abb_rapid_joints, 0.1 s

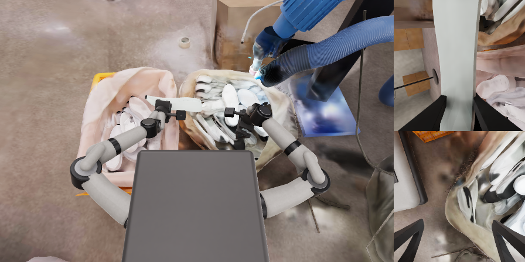R joints -76 68 -53 -114 20 50 -81, 429 -205 492, 1 26 -97, 97 -24 -5, 89. L joints -98 55 -89 -108 18 28 -12, 540 134 526, 82 -19 -55, -54 10 -84, 23. Camera -180 2 1426, 54 -1 -84, 1 -100 1
T_ROB_R: MoveAbsJ [-75.5,68.3,-53.0,-113.7,19.9,49.5,-81.0], vmax, fine, tool0;
T_ROB_R: g_MoveTo 88.8;
T_ROB_L: MoveAbsJ [-98.1,54.6,-89.2,-108.1,17.7,27.7,-11.6], vmax, fine, tool0;
T_ROB_L: g_MoveTo 23.3;

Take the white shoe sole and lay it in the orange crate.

T_ROB_R: MoveAbsJ [-75.7,68.0,-53.0,-113.4,19.7,49.4,-81.3], vmax, fine, tool0;
T_ROB_R: g_MoveTo 89.3;
T_ROB_L: MoveAbsJ [-97.0,56.4,-88.4,-105.2,18.0,26.1,-12.1], vmax, fine, tool0;
T_ROB_L: g_MoveTo 0.0;
